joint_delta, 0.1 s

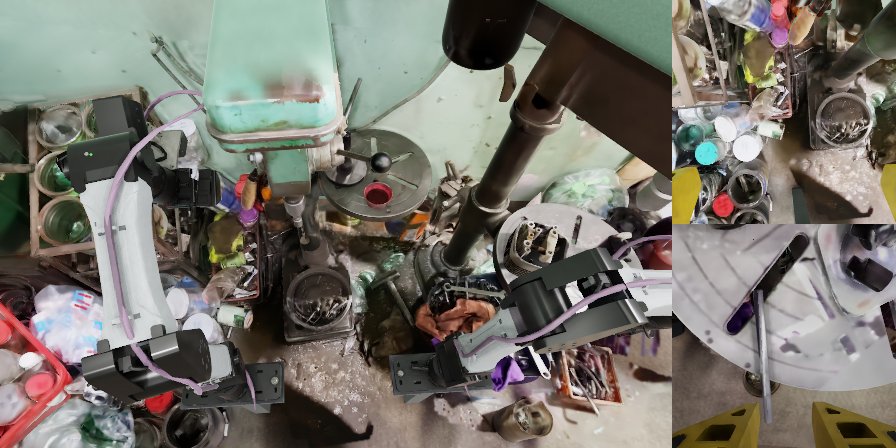R joints -86 96 79 -71 -14 -95, 64 -523 523, 25 -1 -97, 15 -99 5, 27. L joints 13 78 97 -82 7 11, 281 268 691, 46 -1 -89, 1 -100 2, 94. Camera -138 14 1245, 52 -3 -85, -6 -100 0

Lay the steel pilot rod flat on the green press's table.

R501501487482498489499 L500500500500500500501
